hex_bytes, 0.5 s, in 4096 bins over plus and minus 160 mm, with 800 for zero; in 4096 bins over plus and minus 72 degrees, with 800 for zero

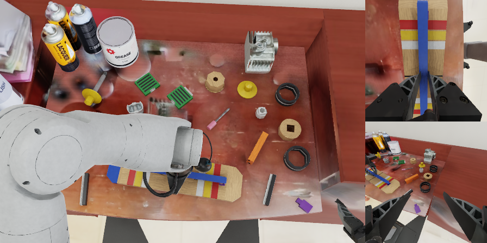R 394 774 131, -28 60 75, 94 -1 35, 82. L -9 921 218, 0 100 0, -15 0 -99, 18. Camera 972, 0 93 38, 100 0 0

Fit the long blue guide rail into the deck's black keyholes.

8008008008008008000008097F779E800800800FFF
